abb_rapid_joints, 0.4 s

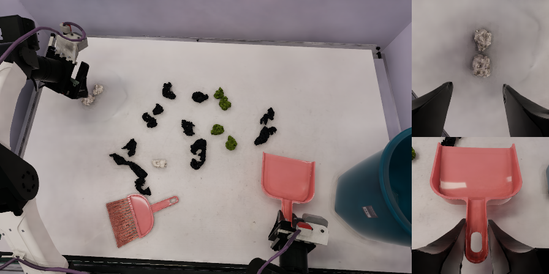R joints 70 55 20 -29 66 62, 191 -198 88, 92 -15 -36, -17 -99 0, 25. L joints 11 136 124 -55 17 35, 525 393 88, 43 -19 -88, -43 -90 -1, 65. Camera 147 2 763, 34 1 -94, 4 -100 1
T_ROB_R: MoveAbsJ [69.9,55.2,20.1,-29.1,65.9,62.4], vmax, fine, tool0;
T_ROB_R: g_MoveTo 25.5;
T_ROB_L: MoveAbsJ [11.4,135.6,124.4,-55.5,17.0,34.7], vmax, fine, tool0;
T_ROB_L: g_MoveTo 65.0;

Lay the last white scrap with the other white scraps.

T_ROB_R: g_MoveTo 0.0;
T_ROB_L: MoveAbsJ [4.4,127.3,109.7,-52.8,18.6,41.5], vmax, fine, tool0;
T_ROB_L: g_MoveTo 65.4;
